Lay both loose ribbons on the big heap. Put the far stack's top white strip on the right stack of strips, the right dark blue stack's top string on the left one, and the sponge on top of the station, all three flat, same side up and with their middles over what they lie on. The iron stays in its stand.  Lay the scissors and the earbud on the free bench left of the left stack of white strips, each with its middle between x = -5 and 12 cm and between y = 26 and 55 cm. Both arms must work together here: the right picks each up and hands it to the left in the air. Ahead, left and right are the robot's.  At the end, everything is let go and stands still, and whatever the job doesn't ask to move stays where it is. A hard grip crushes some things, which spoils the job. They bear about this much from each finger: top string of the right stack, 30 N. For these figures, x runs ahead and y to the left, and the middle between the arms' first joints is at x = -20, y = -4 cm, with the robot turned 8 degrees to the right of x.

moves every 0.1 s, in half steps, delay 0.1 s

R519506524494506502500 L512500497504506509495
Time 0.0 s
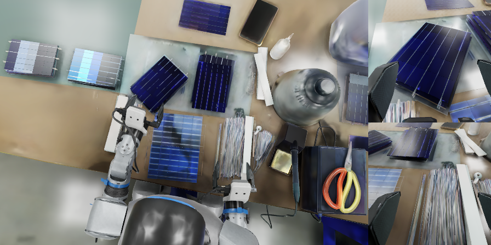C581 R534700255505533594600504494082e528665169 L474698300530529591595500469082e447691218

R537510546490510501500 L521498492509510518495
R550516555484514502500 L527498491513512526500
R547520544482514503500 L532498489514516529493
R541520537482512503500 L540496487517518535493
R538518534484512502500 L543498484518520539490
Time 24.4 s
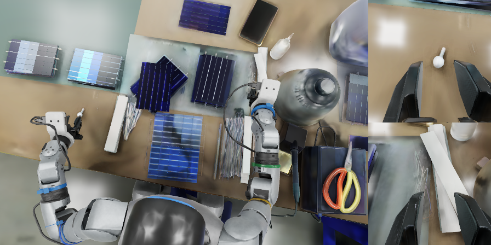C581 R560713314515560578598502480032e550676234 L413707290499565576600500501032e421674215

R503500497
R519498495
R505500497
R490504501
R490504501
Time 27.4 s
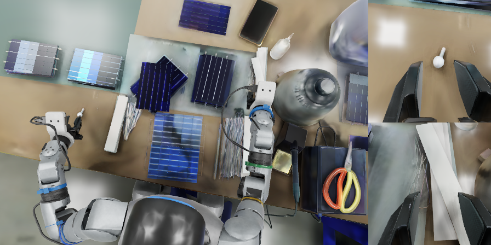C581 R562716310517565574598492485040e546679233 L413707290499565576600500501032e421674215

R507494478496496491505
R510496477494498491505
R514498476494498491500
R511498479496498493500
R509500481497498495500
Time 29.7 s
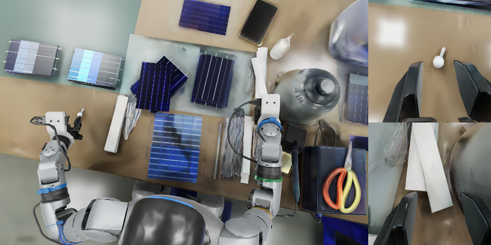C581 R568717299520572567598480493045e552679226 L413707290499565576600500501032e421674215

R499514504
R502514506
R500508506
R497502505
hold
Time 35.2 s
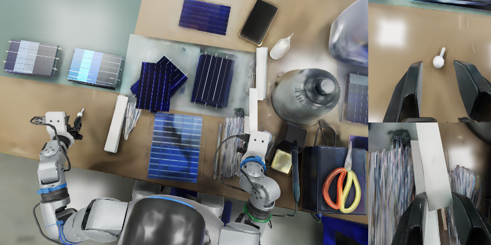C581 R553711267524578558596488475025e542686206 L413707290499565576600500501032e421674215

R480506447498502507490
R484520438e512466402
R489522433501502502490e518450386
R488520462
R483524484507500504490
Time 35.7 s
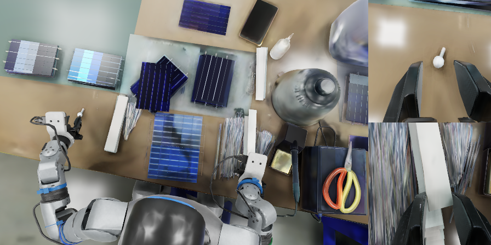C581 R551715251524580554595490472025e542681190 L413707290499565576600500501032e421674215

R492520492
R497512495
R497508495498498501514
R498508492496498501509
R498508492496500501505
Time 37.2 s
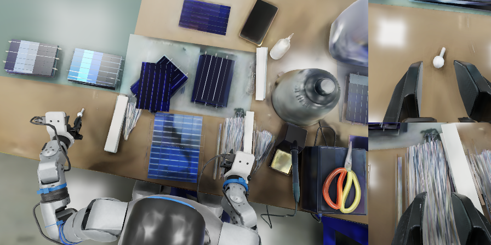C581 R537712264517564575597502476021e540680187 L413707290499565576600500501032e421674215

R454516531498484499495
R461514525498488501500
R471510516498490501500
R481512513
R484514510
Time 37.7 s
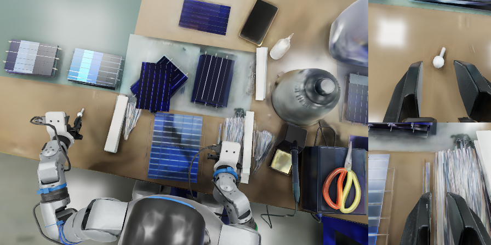C581 R531714270511564576599502484016e541683194 L413707290499565576600500501032e421674215

R486514510
R488512509
R488510511
R487508512
R487508512
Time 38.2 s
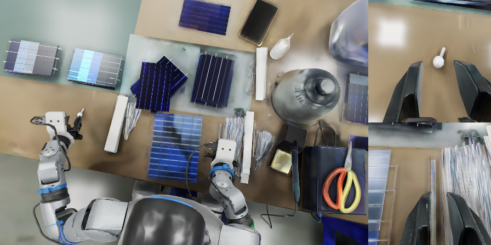C581 R528717271511565575599501485016e540684196 L413707290499565576600500501032e421674215

R489504507
R495502505
R497498503
R497498503
R495496503
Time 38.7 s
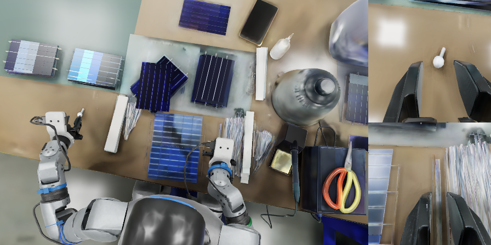C581 R528719272511565575599501485016e539685197 L413707290499565576600500501032e421674215

R495496503
R497496503
hold
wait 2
R498510501
R496522501
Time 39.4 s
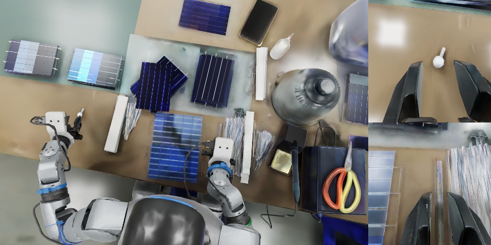C581 R527718272511565576599501485016e539685197 L413707290499565576600500501032e421674215

R498528501
R499526498
R499516498500500500495
R501510498500500500495
R501508496498500499495
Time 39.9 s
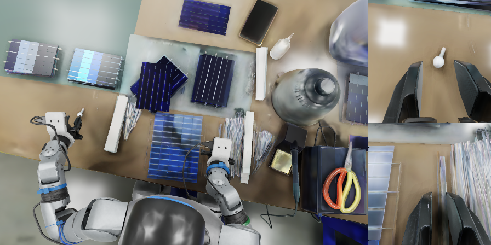C581 R527721273511563577599502485013e539685197 L413707290499565576600500501032e421674215

R500508494498500501495
R500508494498500501495
R498508494498500501495
R498508494
R501508496
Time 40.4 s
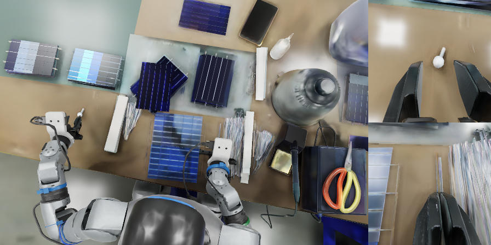C581 R527721273511563577599502484003e539685196 L413707290499565576600500501032e421674215

R501506496
R499506496
R499492496496498499507
R501476496
R499462496
R502450501
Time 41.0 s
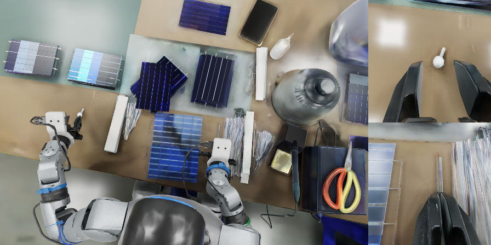C581 R526720271510566575599501487003e539685197 L413707290499565576600500501032e421674215

R502458508504502501500
R502474508506502500500
R502486508504502501500
R502488508507502502500
R502488506505502503500
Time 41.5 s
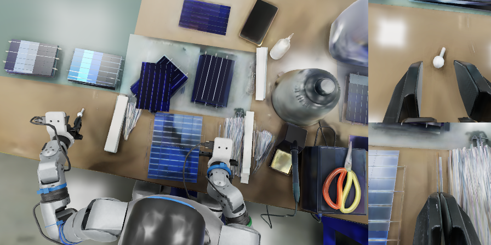C581 R526717272510566575599500487003e539685197 L413707290499565576600500501032e421674215

R502486508507504502500
R502490506
R501494504
hold
hold
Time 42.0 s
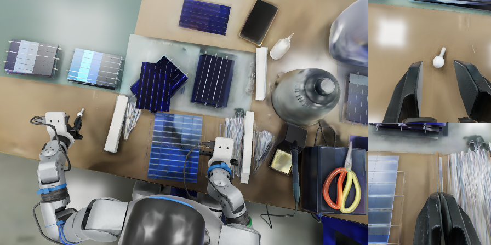C581 R527715272510564576599502485003e539685197 L413707290499565576600500501032e421674215

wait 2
R530500503
R560500507502502499500
R574502507
R557512506
R543520505500504500500
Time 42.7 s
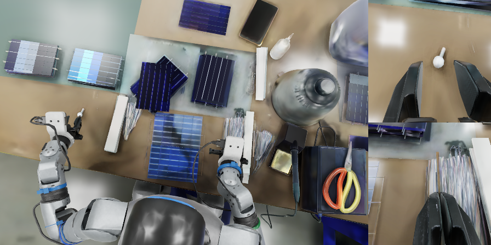C581 R535715274511563577599501485003e543683197 L413707290499565576600500501032e421674215

R524516504500502500514
R516510500499502498514
R510504499499502498509
R508502498
R521460501503498497500
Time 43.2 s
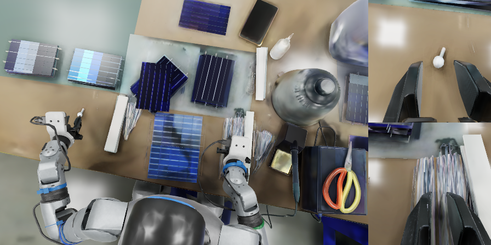C581 R538717274511563577599502484016e547681196 L413707290499565576600500501032e421674215

R532416504505492497500
R552390501511480495500
R567390495514472492500
R580394491518470491500
R581388495523470492500
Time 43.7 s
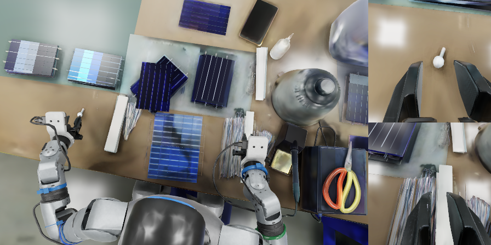C581 R550699273503558582600497499016e556673194 L413707290499565576600500501032e421674215

R592390497523476494500
R604394495521480494500
R605414497516490498500
R600430496512498499500
R595446494508504500500
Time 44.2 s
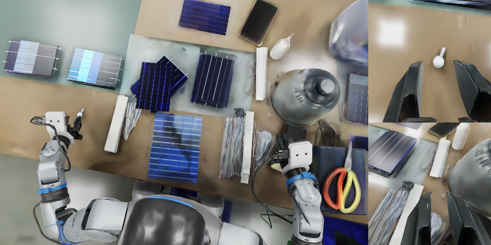C581 R568681273490548587599496514016e563660188 L413707290499565576600500501032e421674215

R569462494504504499500
R573472493502510501500
R580478491499514502500
R598476489497518505500
R572478491499512502500
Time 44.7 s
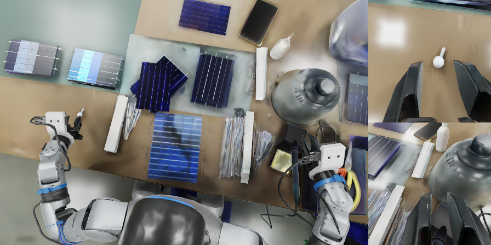C581 R581678271492549587599499510016e565656189 L413707290499565576600500501032e421674215

R572482483499516502500
R576488476497520505500
R591488468495526505500
R566488476497518503500
R548492461496518501505
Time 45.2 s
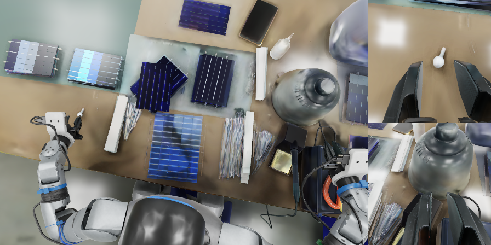C581 R595678266499554584600504498016e567652191 L413707290499565576600500501032e421674215

R537500443496522501505
R539502428494526502500
R523500428498524499500
R509500425497520495500
R500502430498518494500
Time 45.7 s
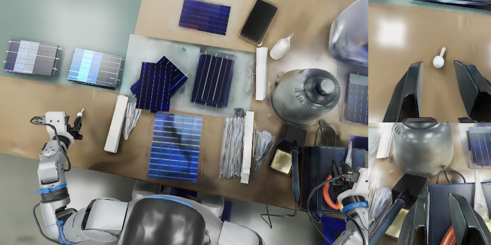C581 R599683250510560580598507482020e563652183 L413707290499565576600500501032e421674215

R502494452498512492500
R504492460500510494507
R504494462498510494507
R504498462498510494500
R505494470498508494500
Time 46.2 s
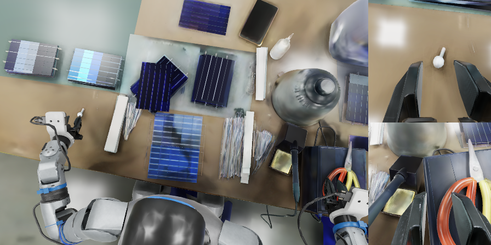C581 R597686240516562577597506476026e556653176 L413707290499565576600500501032e421674215

R507492473500508494500
R510492475501508496500
R510492477499508496500
R509492479499506496500
R509494479498506494500
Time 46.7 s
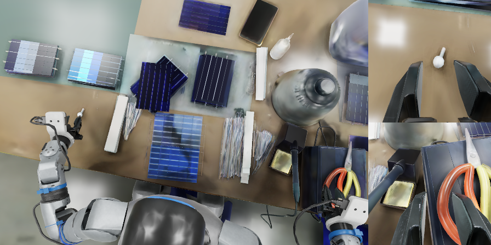C581 R596687236518562576596505473026e553654173 L413707290499565576600500501032e421674215

R508494477499508496500
R510492483499506496500
R512490489501504496500
R513490493
R514490492501504496500
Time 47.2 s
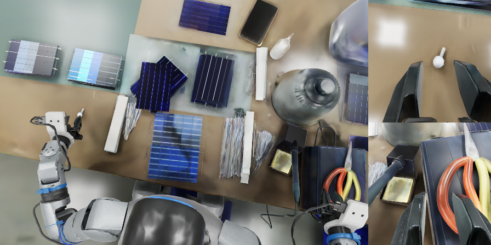C581 R596687234520562576596504471026e551654172 L413707290499565576600500501032e421674215

R513490493
R513492493
R511492493
R507496496
R503496497
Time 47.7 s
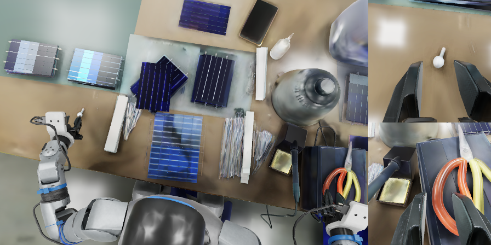C581 R597686233522562575595503470026e551654172 L413707290499565576600500501032e421674215

hold
hold
hold
hold
R498520509
R498540517500498500500
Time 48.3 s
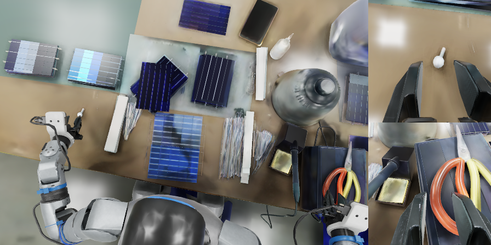C581 R598686233522562576595503470026e551654172 L413707290499565576600500501032e421674215

R498546517
R500544508
R501534504
R501530504
R501518502
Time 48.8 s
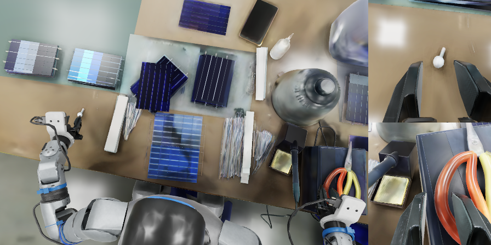C581 R597694236521562576596503471026e551657174 L413707290499565576600500501032e421674215

R498510501
R498506499498500501474
R498506499498500501474
R498508499499500502485
R496508499499500502485
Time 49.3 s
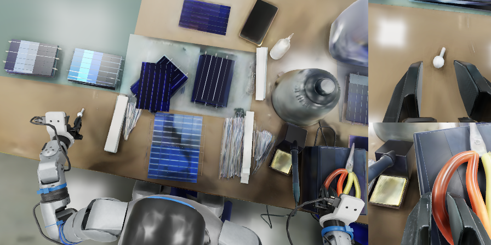C581 R598694236522561576596501471016e551658174 L413707290499565576600500501032e421674215

R496508499499500502485
R498506499
R498506499
R498506499
R498506499
R498492499
R498478499
R498442509
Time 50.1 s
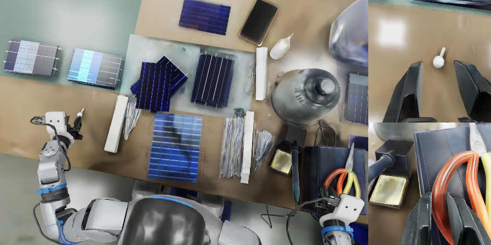C581 R598694236522563575596502471016e552657174 L413707290499565576600500501032e421674215

R502410522
R503420526505498497490
R504454515505500497490
R503480505
R503484505505500497490
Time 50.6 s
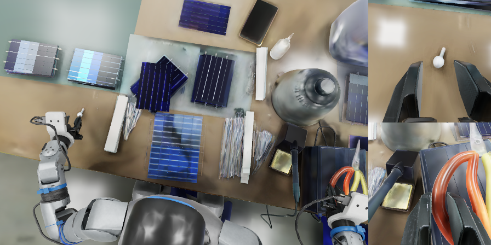C581 R597685238520564574595504470016e555653174 L413707290499565576600500501032e421674215

R504484507505498497490
R505486505505498497490
R505490505
R503492503
R501496502
